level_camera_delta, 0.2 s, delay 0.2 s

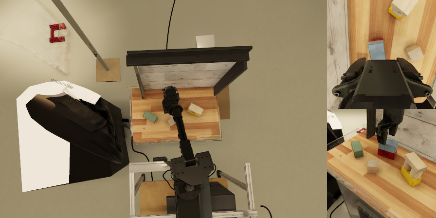R 26 827 160, 1 100 -1, 14 -1 -99, 51. Camera 910, 0 99 16, 100 0 0

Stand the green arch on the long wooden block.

R455494473501522500501
